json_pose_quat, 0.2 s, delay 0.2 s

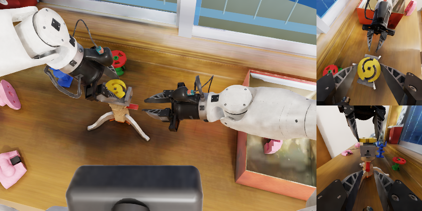R 409 14 112, 17 94 -31, 98 -18 1, 30. L 424 105 189, 3 -51 -86, -100 -7 0, 58. Camera 0 -25 854, 49 2 -87, 2 -100 -1
{"right": {"position": [0.409, 0.014, 0.112], "rotation": [0.375, -0.620, -0.520, -0.452], "gripper": 0.030}, "left": {"position": [0.424, 0.105, 0.189], "rotation": [0.180, 0.705, -0.658, 0.193], "gripper": 0.058}}

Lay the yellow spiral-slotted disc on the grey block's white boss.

{"right": {"gripper": 0.031}, "left": {"position": [0.426, 0.105, 0.185], "rotation": [0.181, 0.705, -0.658, 0.194], "gripper": 0.017}}
